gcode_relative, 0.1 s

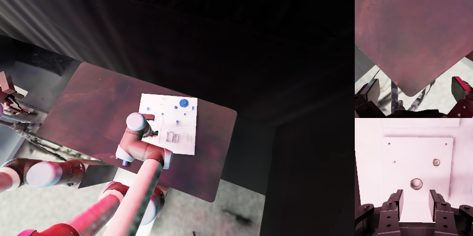R 336 -123 90, 0 0 -100, 21 -98 -1, 31. L 271 440 298, 0 0 -100, -67 -75 0, 85. Camera 216 -334 976, 29 9 -95, 30 -96 0

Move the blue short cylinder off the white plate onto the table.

T1 G91 G1 X22.1 Y-21.5 Z-0.2
